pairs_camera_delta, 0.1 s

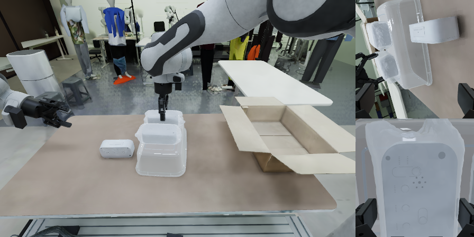R -62 -17 755, -1 89 46, -5 45 -89, 80. L -456 1 696, 92 32 23, -39 63 67, 85. Camera 556, -1 -83 -56

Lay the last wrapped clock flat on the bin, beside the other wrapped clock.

R: position x=+4 y=-1 z=+0 rotation rx=+0.1 ry=+0.8 rz=-0.8 grip=-40 | L: position x=+0 y=+0 z=+0 grip=+1
